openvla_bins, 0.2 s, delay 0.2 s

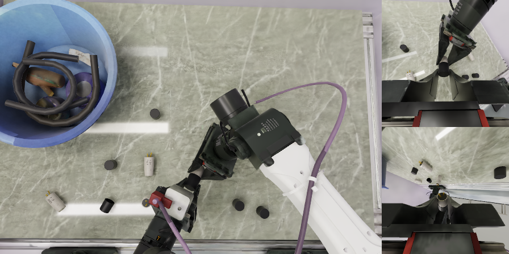R 16 101 556, -44 33 84, 80 57 20, 26. L 0 131 531, 45 -74 50, 89 37 -25, 30. Camera 701, 3 -10 -99

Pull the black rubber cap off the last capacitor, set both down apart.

128 128 128 128 128 128 0 126 131 126 128 128 128 0
